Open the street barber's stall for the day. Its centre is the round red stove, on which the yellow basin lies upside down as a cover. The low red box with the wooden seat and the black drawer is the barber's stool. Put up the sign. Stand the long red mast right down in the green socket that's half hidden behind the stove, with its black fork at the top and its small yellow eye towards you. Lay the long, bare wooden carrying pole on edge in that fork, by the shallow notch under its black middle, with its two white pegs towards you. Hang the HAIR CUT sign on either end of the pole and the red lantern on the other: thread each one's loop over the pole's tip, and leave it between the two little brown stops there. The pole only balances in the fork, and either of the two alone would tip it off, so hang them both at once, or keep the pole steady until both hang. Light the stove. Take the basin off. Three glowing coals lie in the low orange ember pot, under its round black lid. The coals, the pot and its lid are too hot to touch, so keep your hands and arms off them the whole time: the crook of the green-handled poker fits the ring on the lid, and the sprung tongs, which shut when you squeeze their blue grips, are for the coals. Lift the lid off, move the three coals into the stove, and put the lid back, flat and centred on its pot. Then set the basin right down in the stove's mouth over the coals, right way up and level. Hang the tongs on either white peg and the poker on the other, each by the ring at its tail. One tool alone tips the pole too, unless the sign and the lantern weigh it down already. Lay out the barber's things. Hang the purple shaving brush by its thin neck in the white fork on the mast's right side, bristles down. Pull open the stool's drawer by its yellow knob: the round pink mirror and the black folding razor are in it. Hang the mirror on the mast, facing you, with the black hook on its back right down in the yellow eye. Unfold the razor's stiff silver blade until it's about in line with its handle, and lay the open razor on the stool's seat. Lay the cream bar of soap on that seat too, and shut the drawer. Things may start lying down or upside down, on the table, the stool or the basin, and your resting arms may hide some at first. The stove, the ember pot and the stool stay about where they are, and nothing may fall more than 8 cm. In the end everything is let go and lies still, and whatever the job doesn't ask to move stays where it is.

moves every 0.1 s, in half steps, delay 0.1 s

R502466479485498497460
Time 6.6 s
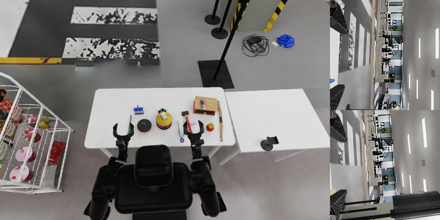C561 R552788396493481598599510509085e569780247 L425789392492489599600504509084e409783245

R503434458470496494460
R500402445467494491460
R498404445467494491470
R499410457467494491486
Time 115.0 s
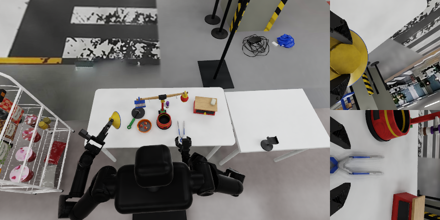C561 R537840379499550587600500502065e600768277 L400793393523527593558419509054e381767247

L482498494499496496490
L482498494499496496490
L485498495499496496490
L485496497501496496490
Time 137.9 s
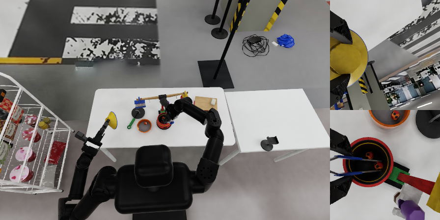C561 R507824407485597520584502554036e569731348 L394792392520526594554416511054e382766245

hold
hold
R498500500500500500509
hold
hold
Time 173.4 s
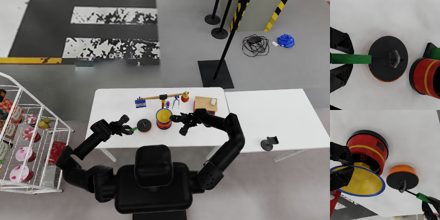C561 R512817407435568533439427531003e595718334 L435831387545584530554501416018e369750300

L471508482
L482504483
L484502485
L485502487
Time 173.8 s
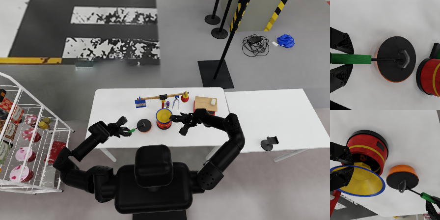C561 R512817407435568533439427531003e595718334 L430833385543585529554501416018e367748297

L488502490
L490502490
L487502488
L489500488
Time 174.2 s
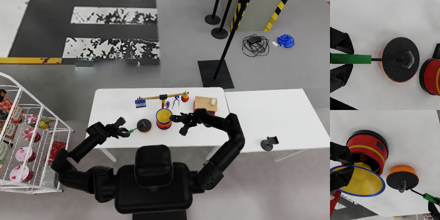C561 R512817407435568533439427531003e595718334 L427833383543585529554501416018e365747295

L494502493
hold
hold
hold
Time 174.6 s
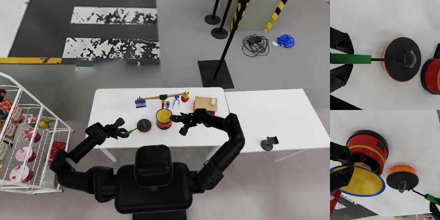C561 R512817407435568533439427531003e595718334 L426833382543585529554501416018e365746294

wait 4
R500506500498500502497
R498512500497500505497
R500514500
R500512500
R498512500
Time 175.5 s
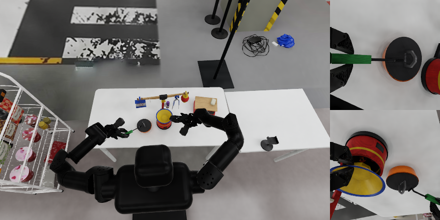C561 R513819407434568533440426532003e594719335 L426833382543585529554501416018e365746294

R498512498
R498514498
R500514500
R500514498
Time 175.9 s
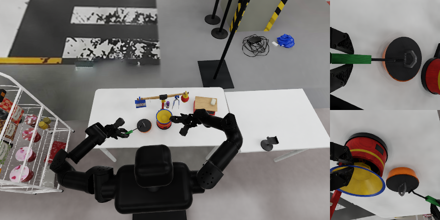C561 R512822407434567532440426532003e593720336 L426833382543585529554501416018e365746294

R500514498
R500514498
R500514500
R500514500
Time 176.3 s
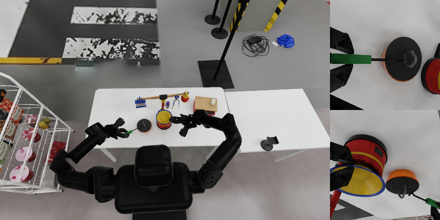C561 R512825407434567533440426532003e592722336 L426833382544585529554501416018e365746294

R500516498
R500514498
R500508500
hold
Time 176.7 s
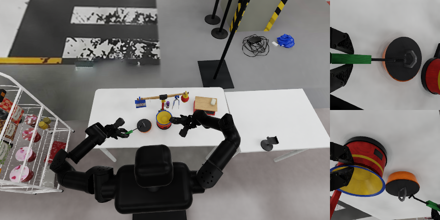C561 R512827407434567532440426532003e591723337 L426833382544585529554501416018e365746294

R500500500
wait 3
R500500500500500500540
R500500500500500500540
R500500498500500500534
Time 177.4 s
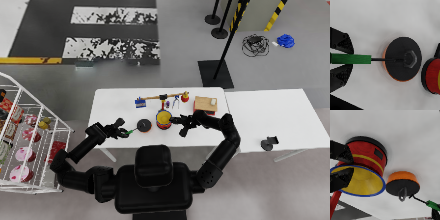C561 R512826407433567533441426531016e591723337 L426833382544585529554501416018e365746294

R502502498500500500518
R502502498500500500507
hold
hold
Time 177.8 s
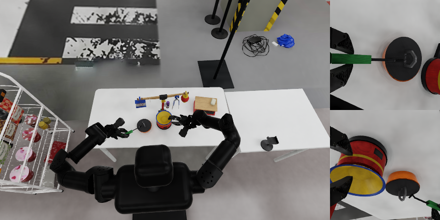C561 R512827407433567533441426531041e592723336 L426833382544585529554501416018e365746294

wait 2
R524474489 L507464505504506507490
R546448478 L514430509505514513490
R560446485498512509500 L527428523510524518490
R559458491496522519500 L529454529513528524490
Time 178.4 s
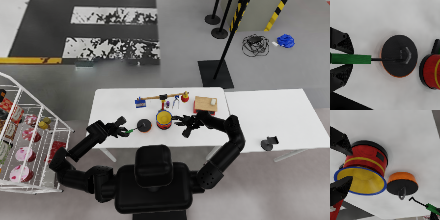C561 R520820404433566534443425534042e598720331 L427824384538588528546508412018e365744298

R553486497493526524500 L541472520511530524490
R542500503493528524500 L539472520511530524490
R538508506493528524500 L537472521512530526490
R541510508493530524500 L535474521512530526490
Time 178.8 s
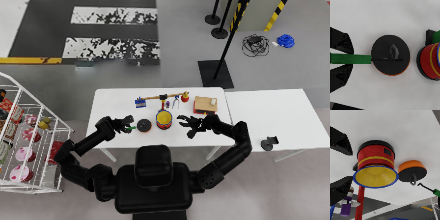C561 R528818404430557543462419545042e604722323 L433820388529592528527520406018e369743306

R541510508493530524500e516530472 L537474521512530526490
R541510508493530524500e514528472 L533474521512530526490
R541508508493530526500 L533474520510530527490
R539508508493530526500 L531476520510530527490
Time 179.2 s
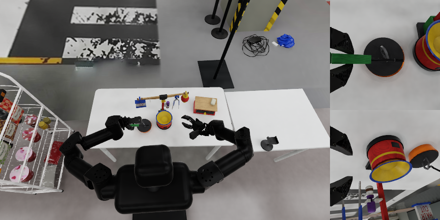C561 R537820406432546557492417556042e607727318 L441814392516594531499532405018e375739318

R541510508493530524500 L531474522512530526490
R538510506493528524500 L529476522512530526490
R538510506493528524500 L529476522512530526490
R541510508493530524500 L530476524510530527490
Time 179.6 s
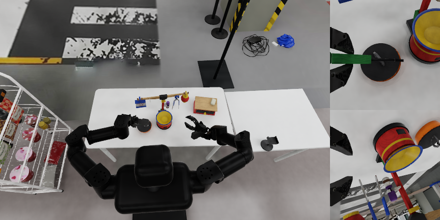C561 R544821407437538568515421559042e608731316 L447810396507593536476536410018e380733326

R541508508493530524500 L528474525510528527490
R538510506495528524500 L526472525512528528490
R539510508495528524500 L526474525512528528490
R538510506493528524500 L528476525512530526490
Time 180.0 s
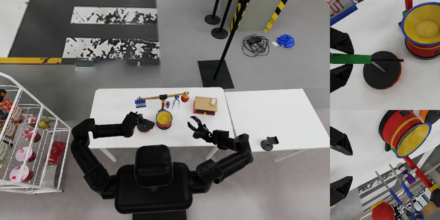C561 R553823409447531579541428556042e608734314 L453805401498591542451536420018e387726334

R536508507493528526500 L526474525512530526490
R536508507493530526500 L526474525512528528490
R536510507493530524500 L526474525512528528490
R534508507493528524500 L526474525512528526490e532472518
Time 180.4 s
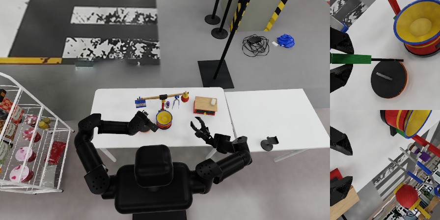C561 R561825410460527588565441548042e608738313 L460800405491586550430530436018e395719339

R530508508495528526500 L524472526512528526490e532474514
R535508509495528526500e497524488 L528474525512528526490
R534510507493528524500e499520486 L528474527512528526490
R539508508493530526500 L526472527512528526490
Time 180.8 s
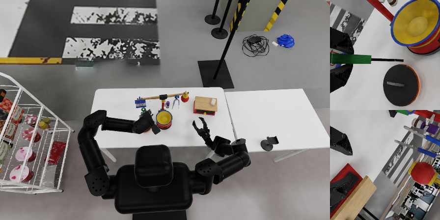C561 R569827412475526593583456535042e607742311 L466796410487579559413520454018e402713342

R534506507495528526500 L526472527512528528490
R534506507495528526500 L526472527512528528490
R535506509495528526500 L526472527512528526490
R530506508495528524500 L524472526511528524490
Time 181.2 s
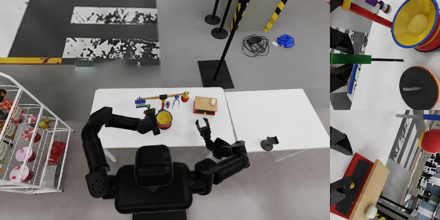C561 R578829413490527596595473517042e607744310 L472791414486572568403505475018e409707345

R515504505497516515500 L516480517507516515490
R513502505497514515500 L504490509503504505490e500504500
R520502506496518517500 L497496505e492514500
R518502506497518515500
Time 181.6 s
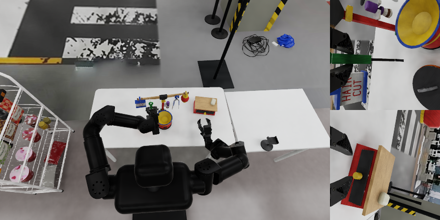C561 R583831414501530595599486504042e607745310 L475788417487567573401497485018e412704345

R507498505500510508500
R507500505500508508500
R510500506498510511500
R510500506498510511500
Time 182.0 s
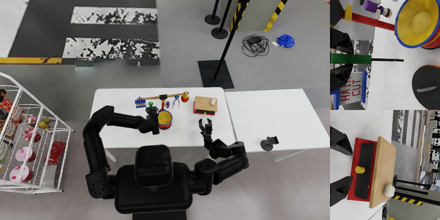C561 R587831414507532594600493495042e606746309 L475788417487568572401497484018e412705345

R507500505498510511500
R511500504498510511500 Le492514500
R507498505499506506500 Le492516500
R503496503 L502504498
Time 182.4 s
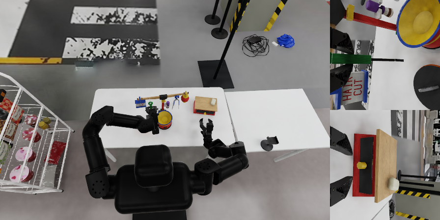C561 R589832415511534593599499488042e606746309 L475788417487567573401497484018e411706345

R501498504
R501498504
R500498502
R498496502
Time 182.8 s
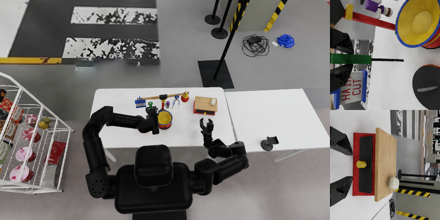C561 R589832415512535593599499488042e606746309 L475788417486568572401498484018e411707345

R498496502
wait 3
L497502513
L495506524498502500490
L496506529
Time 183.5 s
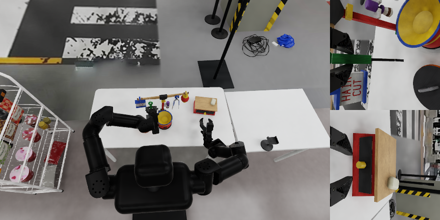C561 R589832415512534593599500488042e606746309 L474788419487568572401497485018e411707345

L496504528
L500502518
L501504514
L501504514e498516500
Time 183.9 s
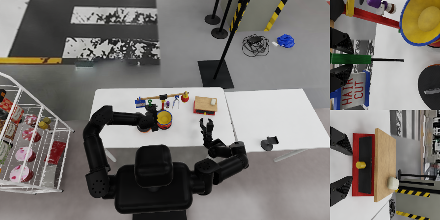C561 R589832415512534593599500488042e606746309 L473789423487568572401497485018e411708345

L499504515e496518501
L497506513
L498508511
L499512506
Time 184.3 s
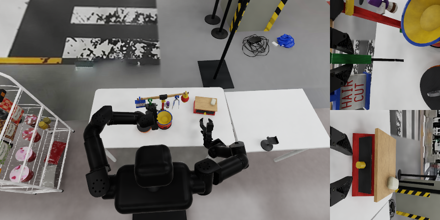C561 R589832415512534593599500488042e606746309 L473790426487568572401497485018e411710345

L502510502
L502506500
hold
hold
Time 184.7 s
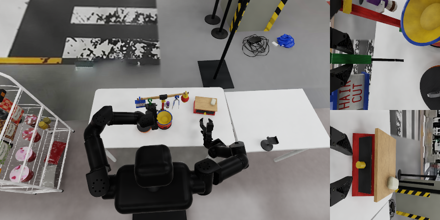C561 R589832415512534593599500488042e606746309 L473791427487568572401497485018e411711345

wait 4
L500500500500500500523
L500500500500500500523
L500500500500500500520
L500500500500500500510
hold
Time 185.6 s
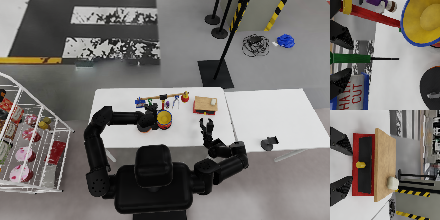C561 R589832415512534593599500488042e606746309 L473791427487568572401497485037e411711345

hold
hold
hold
R504510526 L502490489
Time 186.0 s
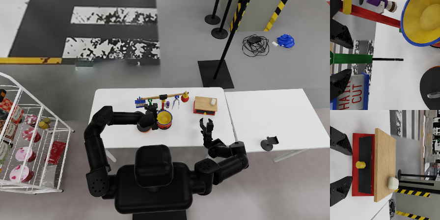C561 R589832415512534593599500488042e606746310 L473791427487568572401497485038e411711345

R504518548 L504482481
R503518553 L504478481
R503514540 L501480487
R504512530 L501480485
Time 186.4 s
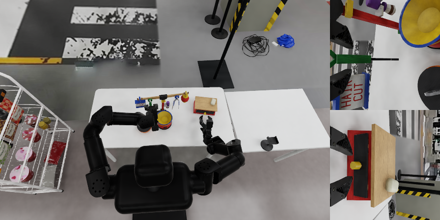C561 R590834423512534593599500488042e602749313 L474789423487568572401497485038e411709345

R503512522 L501478484
R501510516 L501478484
R500510510 L499482488e487502497
R498510511 L500486490e487504497
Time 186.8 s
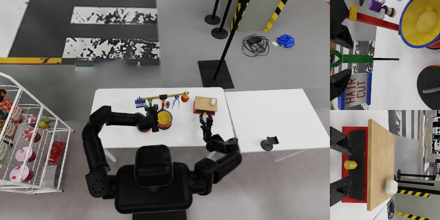C561 R591835428512534593599500487042e600751316 L475786420487568572401497485038e409708345

R500510510 L501490487
R500508510 L501490487
R500508508 L500488490
R497508505 L499490494
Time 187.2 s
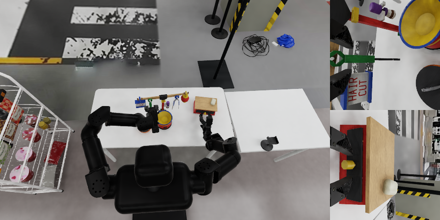C561 R591836430512534593599500487042e598752317 L475784418487568572401497485038e408708344

R498506500 L498494498
R498506498 L496496501
R497506497 L496496501
R497506497 L496496501
R497504497 L498496500
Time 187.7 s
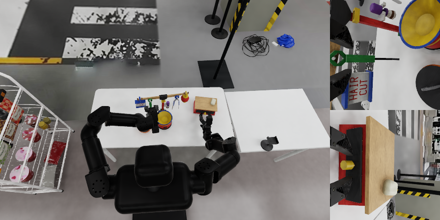C561 R591837431512534593599500487042e598752317 L475783417487568572401497485038e408708344

hold
hold
hold
hold
R500502500500500502460
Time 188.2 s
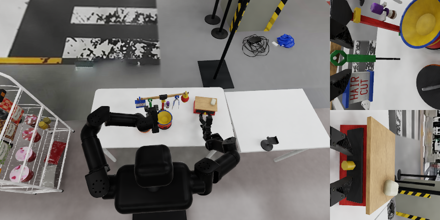C561 R591837431512534593599500487042e598752317 L475783418487568572401497485038e408708344

R500502500500500502460
R502500502500500500465
R500498502500500500483
R500498502500500500482
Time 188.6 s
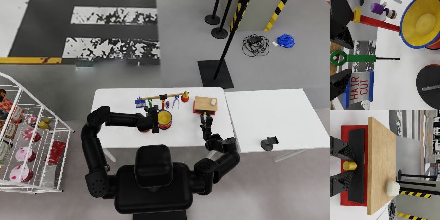C561 R590837430511534593599500488018e598752317 L475783417487568572401497485038e408708344

R500498502500500500482
R496498472
R492498442
R494498452
R493498450
R491498441
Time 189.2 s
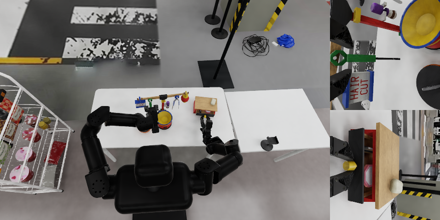C561 R589837422512535593599500488018e601751313 L475783417487568572401497485038e408708344

R494498452
R495498460
R495498460
R494498460
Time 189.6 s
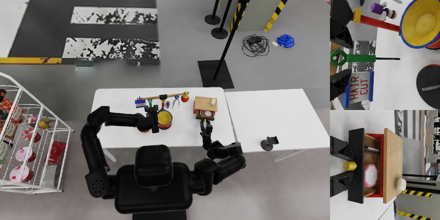C561 R588837412512535593599500488018e604750310 L475783417487568572401497485038e408708344

R495498468
R497498478
R498498482
R497498484
